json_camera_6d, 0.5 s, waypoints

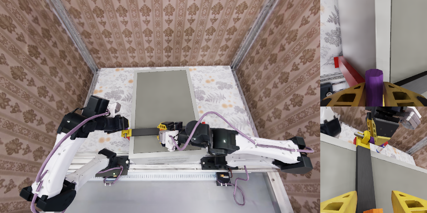R 0 109 581, -87 -6 50, 3 -100 -7, 36. L -165 90 652, 50 18 85, 85 -30 -44, 17. Camera 845, -3 -50 -87
{"right": {"position": [0.000, 0.109, 0.581], "rotation": [-0.498, 0.043, -0.866, 0.032, -0.997, -0.068], "gripper": 0.036}, "left": {"position": [-0.165, 0.090, 0.652], "rotation": [-0.177, -0.936, 0.303, 0.846, -0.302, -0.439], "gripper": 0.017}}

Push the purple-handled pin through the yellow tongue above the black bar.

{"right": {"position": [0.000, 0.109, 0.581], "rotation": [-0.498, 0.043, -0.866, 0.032, -0.997, -0.068], "gripper": 0.036}, "left": {"position": [-0.169, 0.090, 0.644], "rotation": [-0.168, -0.937, 0.306, 0.847, -0.296, -0.442], "gripper": 0.030}}
